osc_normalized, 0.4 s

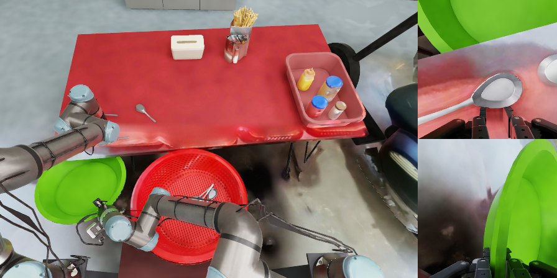R 282 413 -28, 43 50 -75, 57 49 66, 18. L 613 436 15, -1 0 -100, 18 98 0, 25. Camera -2 -2 1078, 49 -4 -87, -2 -100 3

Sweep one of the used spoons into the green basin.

[0.000, 0.000, 0.000, 0.000, 0.000, 0.000, 1.00, -0.138, 0.023, 0.001, -0.001, 0.010, -0.254, 0.41]
